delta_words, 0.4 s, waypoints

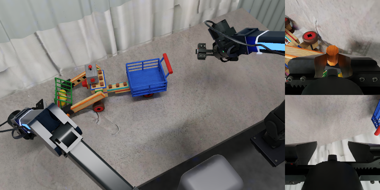R 270 801 779, -7 80 60, -100 -7 -1, 78. L -312 978 593, 46 63 63, -73 67 -14, 22. Camera 1037, 0 81 59, 100 1 0

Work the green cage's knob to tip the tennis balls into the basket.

R right 0 tipaway 0 open 1 L left 5 down 24 near 5 tipnear 2 tipleft 2 close 22
